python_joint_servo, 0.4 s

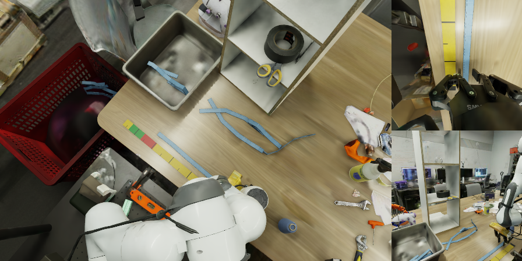R joints -37 36 2 -142 -14 179 69, 367 -223 22, -2 2 -100, 100 0 -2, 35. Camera 224 -94 1320, 19 15 -97, 64 -77 1
arm.servo_j([-0.639, 0.633, 0.037, -2.481, -0.238, 3.116, 1.196])
arm.gripper.move(0.035)

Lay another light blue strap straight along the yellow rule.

arm.servo_j([-0.241, 0.480, -0.032, -2.698, -0.148, 3.206, 1.448])
